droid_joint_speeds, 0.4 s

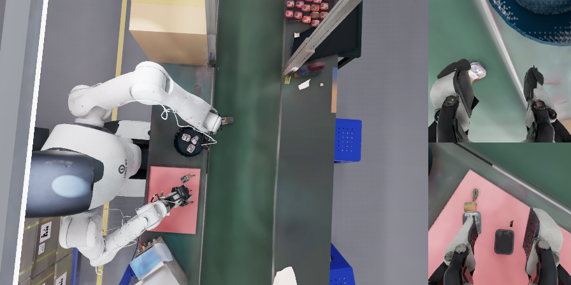R joints -93 -50 70 -136 -60 9 60, 352 -121 106, 61 41 -68, 55 -84 -1, 55. L joints -38 -77 73 -87 29 -37 -2, 444 227 90, 0 0 -100, -94 35 0, 56. Camera 480 83 1281, 0 5 -100, 100 7 0

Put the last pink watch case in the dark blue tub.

[0.12, -0.11, -0.16, 0.03, -0.09, -0.01, -0.01, 0.53, 0.21, 0.06, -0.04, 0.35, 1.14, -0.03, 0.78, 0.52]
